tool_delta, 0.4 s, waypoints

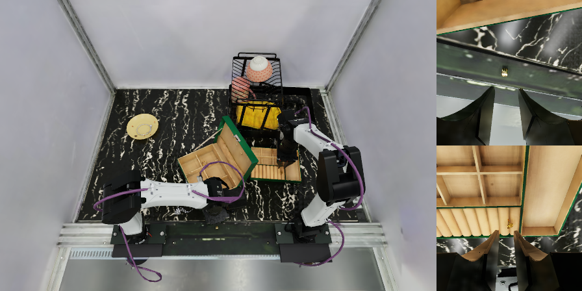R 254 892 432, 1 100 9, 100 0 -9, 20. L -18 896 205, -3 99 11, 96 0 28, 30. Camera 955, -1 86 51, 100 1 0

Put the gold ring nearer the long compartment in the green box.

R490504509499496499501 L501498504501503501501
